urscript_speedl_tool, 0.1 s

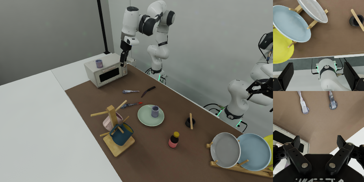R -95 448 802, -21 98 -3, -16 -6 -98, 85. L 581 436 393, 0 100 0, -59 0 80, 87. Camera 787, 0 66 75, 100 0 0

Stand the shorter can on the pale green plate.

speedl(in_tool([-0.258, -0.090, 0.004, 0.15, 0.08, 0.86]), a=5) # right
rq_move(7) # right
speedl(in_tool([0.000, 0.000, 0.000, 0.00, 0.00, 0.00]), a=5) # left
rq_move(2) # left
